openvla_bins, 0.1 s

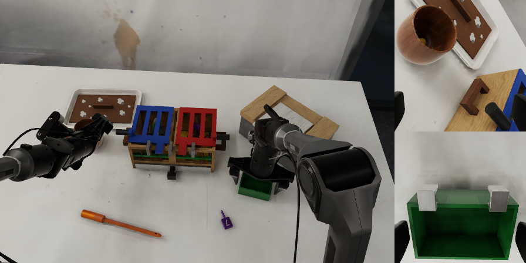R 158 140 904, -1 64 76, 96 22 -17, 98. L -265 17 879, 9 -15 98, 67 -73 -17, 99. Camera 821, 0 -64 -77

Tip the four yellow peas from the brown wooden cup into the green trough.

131 120 120 132 129 128 254 126 127 127 134 120 137 254
